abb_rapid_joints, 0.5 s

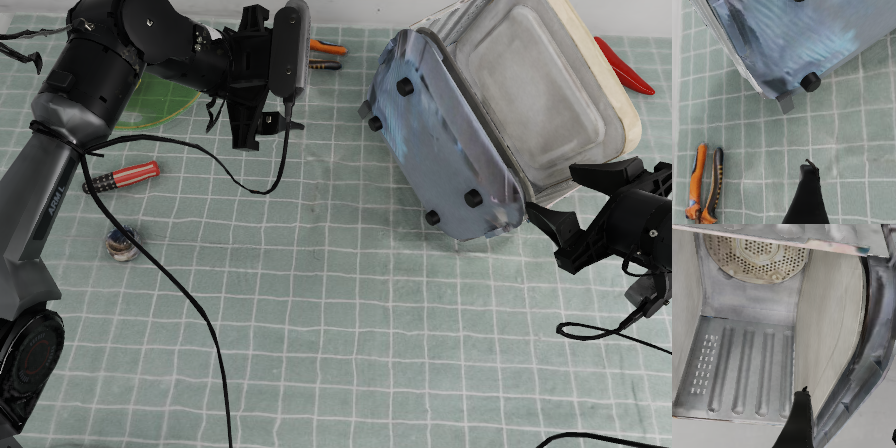R joints -3 68 -55 48 43 109, 328 -193 255, 66 49 -57, -66 74 -13, 61. L joints -13 105 -109 -27 66 89, 436 89 266, 38 -53 -76, -89 3 -46, 58. Camera 4 18 759, 48 3 -87, 6 -100 0
T_ROB_R: MoveAbsJ [-2.9,68.0,-55.2,47.6,43.3,109.1], vmax, fine, tool0;
T_ROB_R: g_MoveTo 61.1;
T_ROB_L: MoveAbsJ [-12.7,105.0,-108.9,-27.0,66.2,88.9], vmax, fine, tool0;
T_ROB_L: g_MoveTo 58.5;

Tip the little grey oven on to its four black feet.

T_ROB_R: MoveAbsJ [-2.9,69.5,-56.4,49.9,44.0,113.1], vmax, fine, tool0;
T_ROB_R: g_MoveTo 60.2;
T_ROB_L: MoveAbsJ [-14.9,102.8,-108.7,-28.5,65.9,89.2], vmax, fine, tool0;
T_ROB_L: g_MoveTo 59.4;
